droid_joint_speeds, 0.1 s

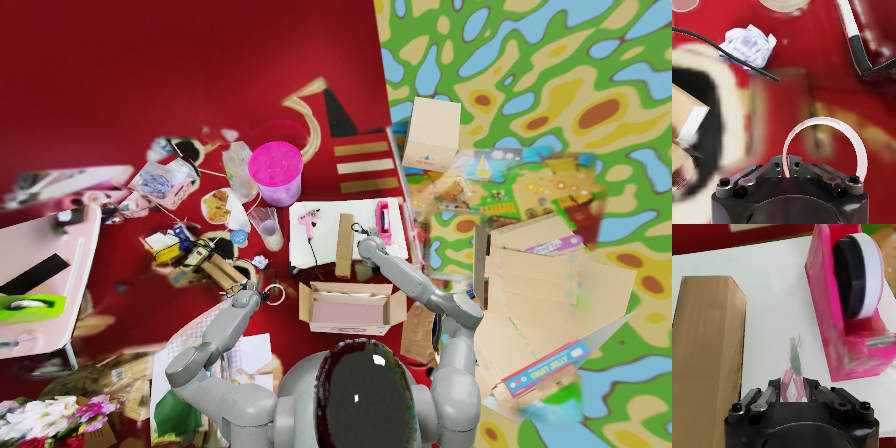R joints -10 67 -34 74 107 -31 65, 633 -115 225, 46 -5 -88, -14 -99 -2, 25. L joints 35 -44 30 -63 -71 30 -10, 489 362 19, 38 -4 -93, -10 -99 0, 6. Camera 43 35 1579, 46 -1 -89, -3 -100 0

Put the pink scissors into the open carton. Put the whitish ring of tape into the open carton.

[-0.05, 0.03, 0.06, -0.01, -0.06, -0.03, 0.08, 1.00, -0.01, 0.00, 0.00, -0.01, -0.01, 0.03, -0.01, 1.00]
